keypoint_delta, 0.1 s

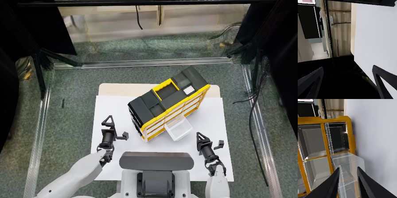R 258 1192 303, -28 34 90, 5 94 -34, 31. L -223 1157 372, 4 34 94, -2 94 -34, 89. Camera 1280, -1 91 40, 100 1 0

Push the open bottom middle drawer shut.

R511508501467505484469486493
